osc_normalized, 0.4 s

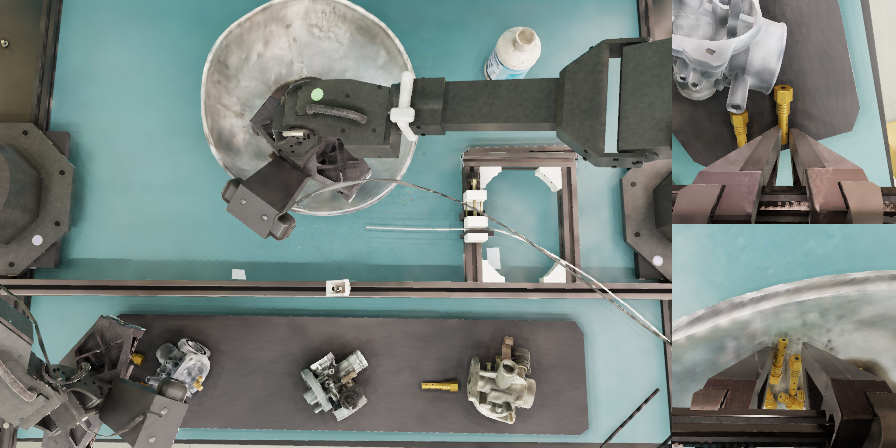R 53 48 25, 0 0 -100, 59 81 0, 19. L -229 284 28, -1 -1 -100, -94 35 1, 5. Camera -164 11 793, 18 1 -98, 2 -100 0

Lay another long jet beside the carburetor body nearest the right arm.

[-0.002, 0.002, 0.005, 0.000, 0.000, 0.000, 0.45, 0.000, 0.000, 0.000, 0.000, 0.000, 0.000, 1.00]
